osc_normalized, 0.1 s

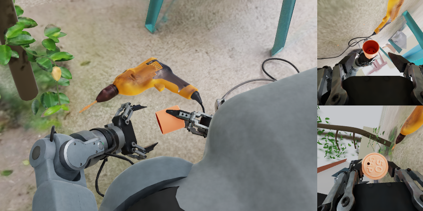R 414 24 191, 63 78 7, 25 -11 -96, 59. L 390 84 216, 31 -77 -56, 85 -4 52, 91. Camera -85 257 1084, 51 -21 -84, -38 -93 0

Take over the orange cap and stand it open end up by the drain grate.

[-0.002, 0.006, 0.001, 0.013, 0.005, 0.002, 0.13, 0.001, -0.001, -0.002, 0.000, 0.000, 0.000, -0.78]
